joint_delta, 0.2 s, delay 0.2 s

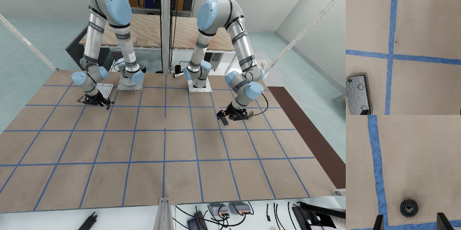R joints 46 -92 140 -138 -89 -40, 340 -518 45, -1 0 -100, -8 -100 0, 56. L joints -69 -98 -109 -63 91 15, 518 440 156, -1 1 -100, 10 -99 -2, 88. Camera 866 9 805, -50 7 -86, 3 100 6

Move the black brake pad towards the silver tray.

R500500500501500500501 L630453374676490565501
